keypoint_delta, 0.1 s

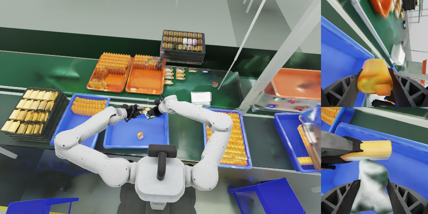R -57 1090 649, -59 79 15, 76 49 43, 41. L -100 1082 680, 73 50 46, 43 -87 26, 40. Camera 1273, 2 83 55, 100 -2 0

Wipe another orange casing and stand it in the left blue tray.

R487489493528516518466477483 L500501499485534488519465509
